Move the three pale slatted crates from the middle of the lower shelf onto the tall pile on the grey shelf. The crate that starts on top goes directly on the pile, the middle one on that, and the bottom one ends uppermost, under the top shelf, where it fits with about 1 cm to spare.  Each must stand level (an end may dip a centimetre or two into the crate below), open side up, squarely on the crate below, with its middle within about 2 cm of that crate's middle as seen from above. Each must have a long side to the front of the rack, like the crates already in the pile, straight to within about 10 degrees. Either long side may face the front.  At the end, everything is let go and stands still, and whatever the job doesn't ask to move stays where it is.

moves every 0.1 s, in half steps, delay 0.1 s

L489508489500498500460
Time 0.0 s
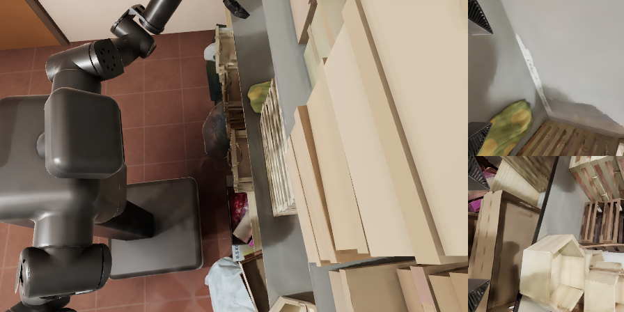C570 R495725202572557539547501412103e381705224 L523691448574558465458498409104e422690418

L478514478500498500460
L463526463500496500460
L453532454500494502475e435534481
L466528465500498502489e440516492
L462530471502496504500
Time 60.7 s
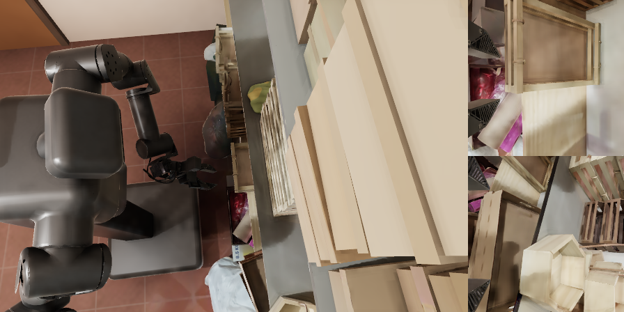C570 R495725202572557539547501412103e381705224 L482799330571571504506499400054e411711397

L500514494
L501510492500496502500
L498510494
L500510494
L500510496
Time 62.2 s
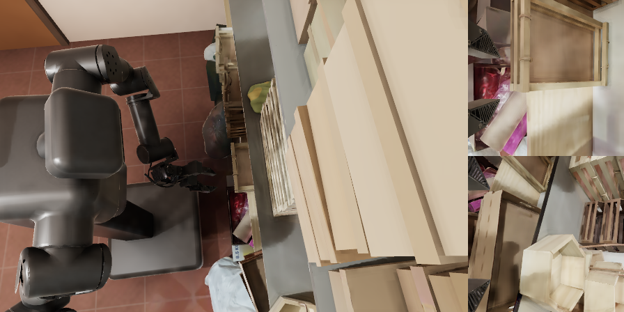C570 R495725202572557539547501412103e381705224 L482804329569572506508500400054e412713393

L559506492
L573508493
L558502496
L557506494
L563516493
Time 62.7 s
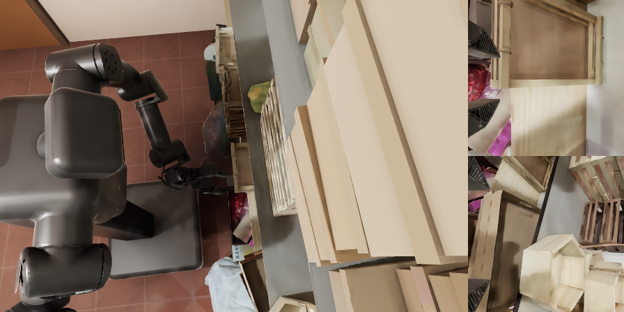C570 R495725202572557539547501412103e381705224 L495805327569572506509500400054e418715388

L573514493
L568526497e523512456
L562538501e520512447
L544538503
L540542503
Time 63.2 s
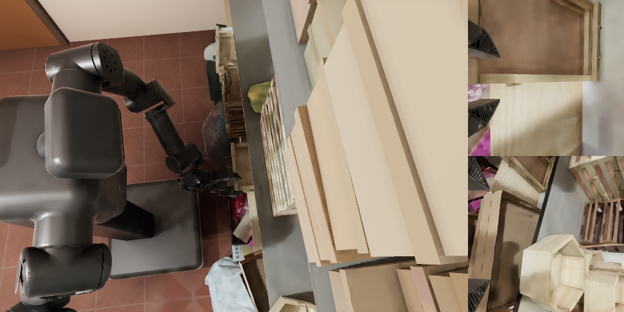C570 R495725202572557539547501412103e381705224 L510813326570572506508500400054e424717378

L544550503
L532538504
L528530502
L532536502
L530532504
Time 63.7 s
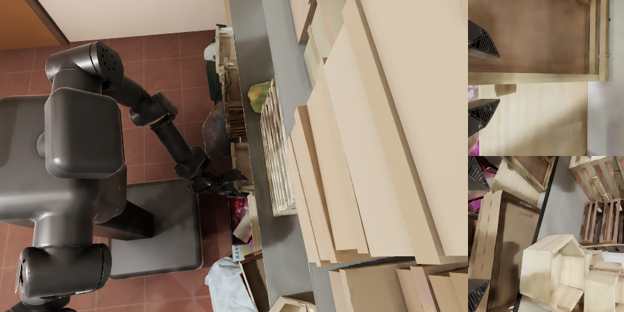C570 R495725202572557539547501412103e381705224 L519823327569572505508500400054e429718367

L526526502
L516512501502498500460
L506502500502498500460
L502498500500498500460
L502500502500500500474
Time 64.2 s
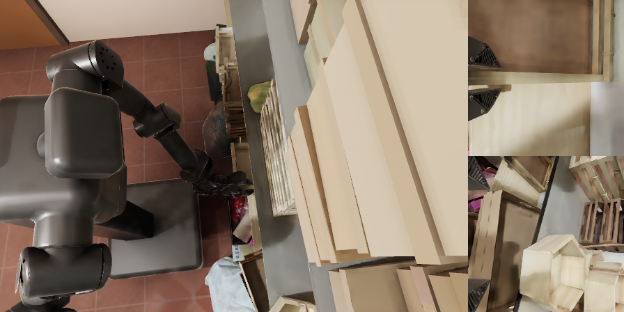C570 R495725202572557539547501412103e381705224 L522827327569572506509500400021e433717357

L502500502500500500484
L502500502500500500484
L502500502500500500484
L500488500
L498474500502500500490
L486464497
L478460494504500498490
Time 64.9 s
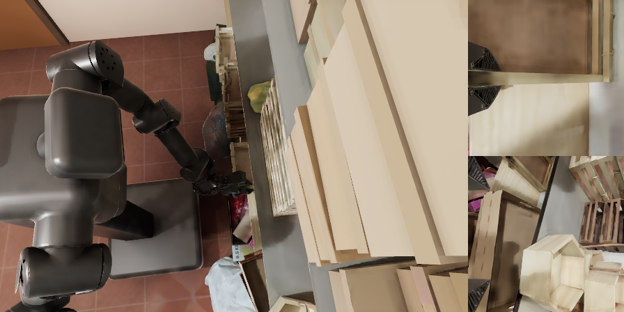C570 R495725202572557539547501412103e381705224 L522824326569572507510501400017e432717362

L474472494
L480484493
L486490497
L488490497
L490490499
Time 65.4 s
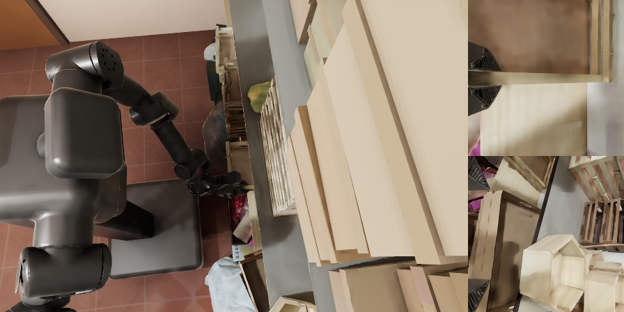C570 R495725202572557539547501412103e381705224 L517820325569572508510502400017e429718369

L490492497
L492492499
L492492497
L496492500
L500494500
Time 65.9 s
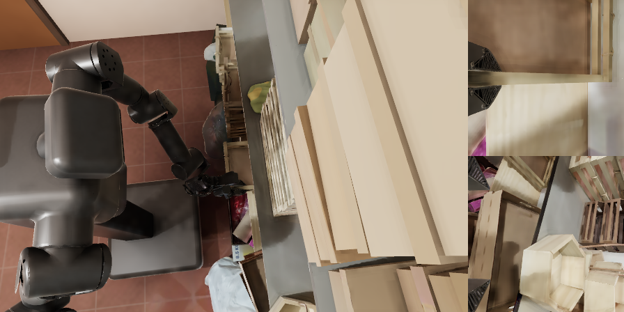C570 R495725202572557539547501412103e381705224 L514819324569572508509502400017e427718370

L502496502
L502496502
L502496502
L504496502
L502496500
L502496500
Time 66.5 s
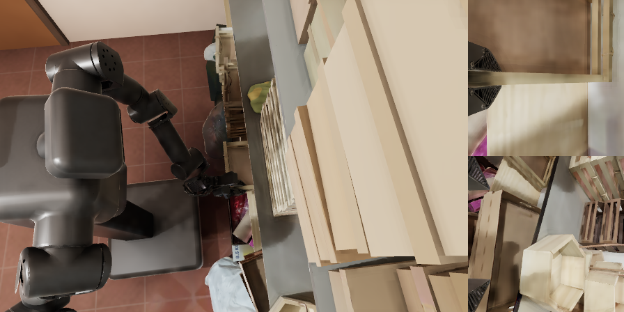C570 R495725202572557539547501412103e381705224 L514818324569572508509502400017e427718371

hold
hold
hold
L490496501500506500490
L480492501500512500490
L462490503500520500490
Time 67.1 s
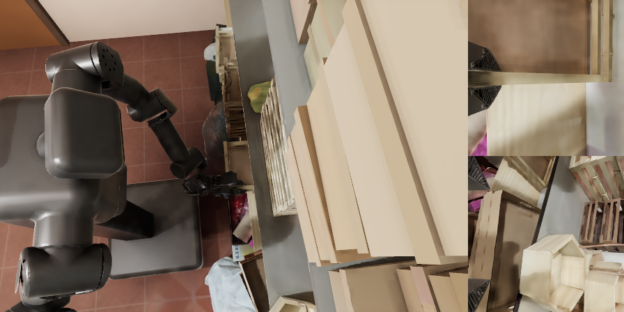C570 R495725202572557539547501412103e381705224 L513817324570571506507502400017e426717373

L450486504500526500490
L437482507500534502490
L431478511500538502490
L457486513502522500490
L461484515502522500490
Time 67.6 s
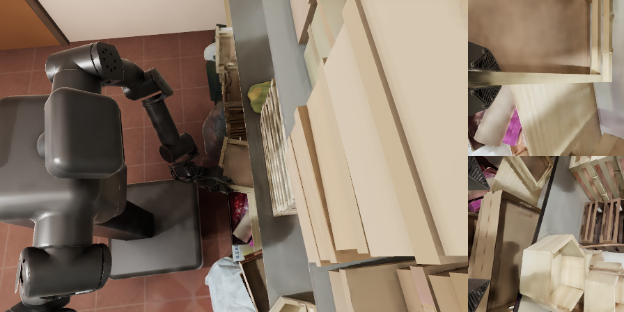C570 R495725202572557539547501412103e381705224 L500813325569572488481502402017e422713391

L447472508500532500490
L461482513500522500490e481476547
L464482521502522500490e481472547
L451470516500532500490
L463480515500520502490
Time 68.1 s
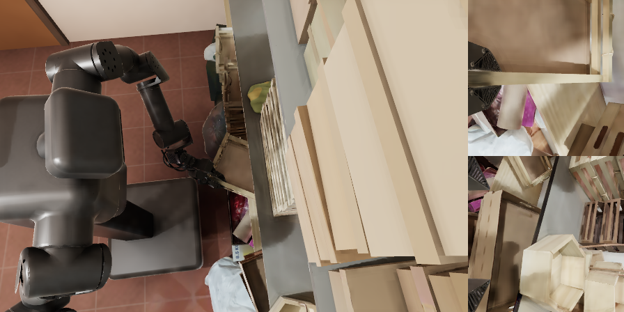C570 R495725202572557539547501412103e381705224 L489807326564571472458502409017e418706403

L466478524502520502490
L456464521500532500490
L446458530500538500490
L445460536502538500490
L447458534502538500490
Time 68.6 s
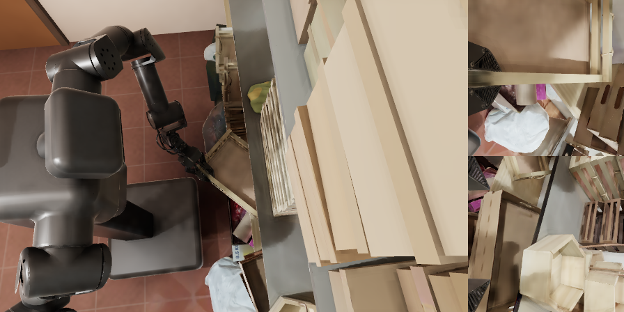C570 R495725202572557539547501412103e381705224 L476799331554572455435502424017e416693417

L447458532500536500490
L447456534500536500490
L447452532500536500490
L451440535500536498490
L451432535500536498490
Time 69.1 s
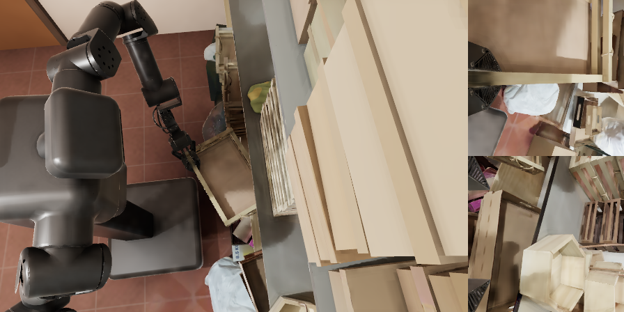C570 R495725202572557539547501412103e381705224 L461788338534572439412501452017e412676427

L451418537500536500490
L453410539500536500490
L467398538500530498490
L477390534502526498490
L494384528500520498490
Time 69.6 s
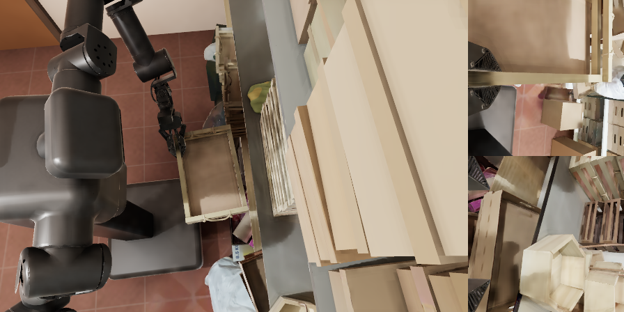C570 R495725202572557539547501412103e381705224 L447766346513572431401501483017e405654433

L504380522500514498490
L519382519500506498490e475398490
L525382512500504498490e477402484
L523386510
L525386508
